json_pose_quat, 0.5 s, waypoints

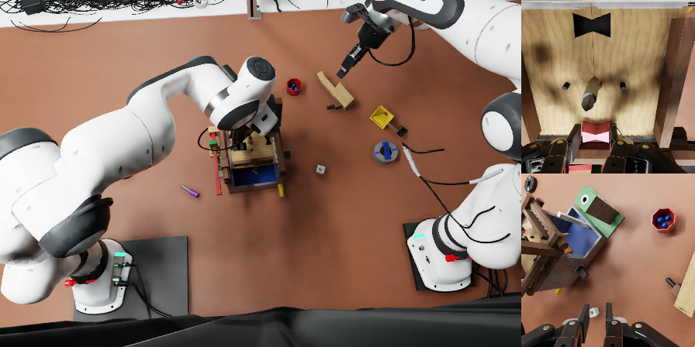R 478 -249 273, -27 47 -84, 67 -54 -51, 22. L 311 91 189, -2 26 -97, -100 -7 0, 36. Camera -165 28 1171, 35 -1 -94, -6 -100 -1
{"right": {"position": [0.478, -0.249, 0.273], "rotation": [0.279, -0.878, -0.388, 0.029], "gripper": 0.022}, "left": {"position": [0.311, 0.091, 0.189], "rotation": [0.089, -0.726, 0.676, 0.096], "gripper": 0.036}}

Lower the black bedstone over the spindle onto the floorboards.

{"left": {"position": [0.312, 0.085, 0.219], "gripper": 0.039}}
